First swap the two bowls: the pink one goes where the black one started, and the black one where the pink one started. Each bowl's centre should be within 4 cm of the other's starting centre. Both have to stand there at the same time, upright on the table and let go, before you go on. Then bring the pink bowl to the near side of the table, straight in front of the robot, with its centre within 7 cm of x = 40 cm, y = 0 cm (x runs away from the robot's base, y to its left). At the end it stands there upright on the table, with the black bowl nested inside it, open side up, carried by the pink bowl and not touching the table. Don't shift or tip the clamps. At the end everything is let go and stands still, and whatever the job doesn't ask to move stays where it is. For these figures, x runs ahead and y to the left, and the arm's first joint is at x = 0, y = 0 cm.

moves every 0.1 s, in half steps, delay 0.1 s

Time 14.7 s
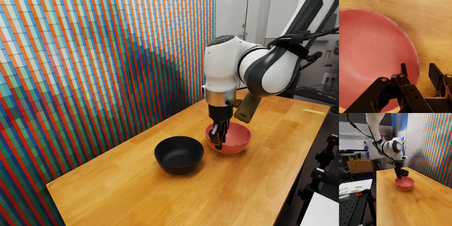C525 R538599379507600507444509417034e616453356

R491506504507502499471
R496502504507502499481
R496502504507500499490
R498504504505500498495
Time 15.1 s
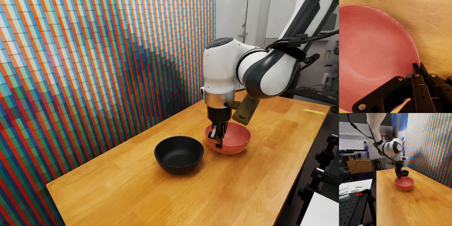C525 R537600380506600507444509418005e615454357

R498504504505502498495
R498482504504502500495
R499462502
R501438503
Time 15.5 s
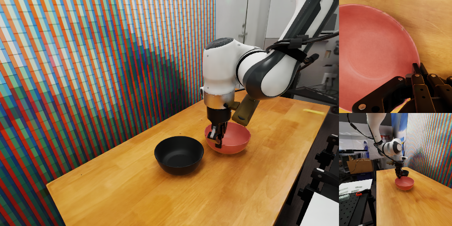C525 R536600380506599509444511418005e615454356

R506416501
R511426496
R518442496
R523464494498498495495
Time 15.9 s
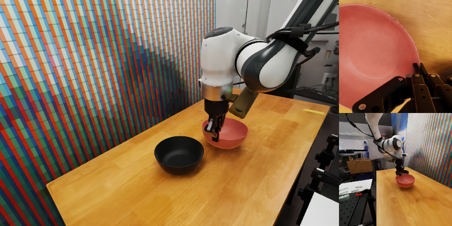C525 R534592381504599510443511419005e617451354

R526480493496498494495
R528486494496498494495
R526486493496498494495
R522486496
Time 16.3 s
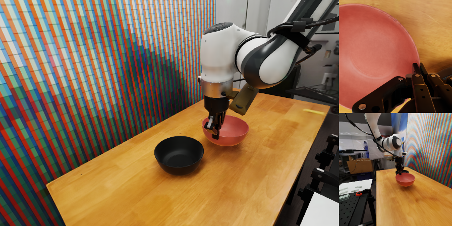C525 R534591381505599510443511419005e618450353

R515486496
R510490498
R504494497
hold
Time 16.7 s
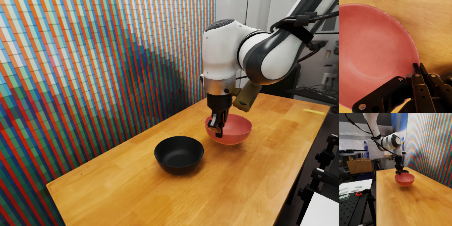C525 R537589380507599510444512418005e620449352

hold
R497504501
R496504503
R496504503
R496504503
R496504503
R497504501
R497504501
R497504501
R498502481
R500502460
R504500421
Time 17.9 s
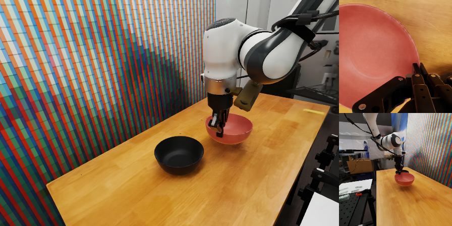C525 R537589379507599510444512418005e620448351

R506496389
R506490360
R505482343
R496478339
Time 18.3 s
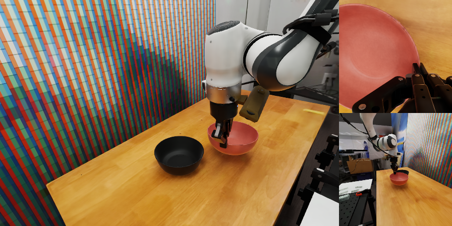C525 R537590364508599508445511417005e619447348

R487478339504502504495
R467480347
R452484355
R432494368
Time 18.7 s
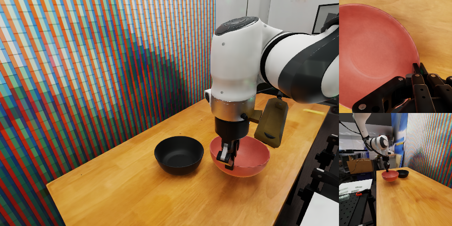C525 R534588339506599508446510417005e618446340

R413506376
R415538401
R426566425
R448578461
